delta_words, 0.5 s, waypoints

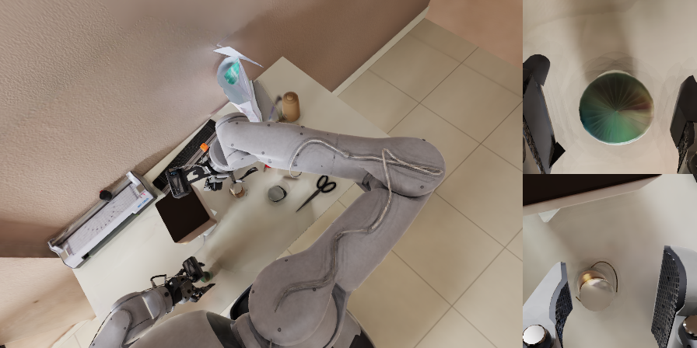R -266 661 216, -61 79 -9, -36 -17 92, 44. L -319 874 -51, 49 79 36, 60 0 -80, 60. Camera 903, -14 94 32, 99 15 0

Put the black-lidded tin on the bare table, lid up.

R left 30 down 3 near 47 tipaway 6 ccw 12 tipright 1 close 44 L left 10 up 110 away 15 tipaway 3 tipleft 2 open 1
